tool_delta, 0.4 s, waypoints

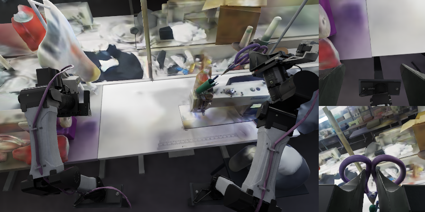R 323 361 457, -10 -28 96, 91 36 20, 17. L -347 595 362, -1 88 48, 100 -1 4, 87. Camera 901, 0 83 56, 100 1 0

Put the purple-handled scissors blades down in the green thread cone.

R470510501497502506483 L500500500
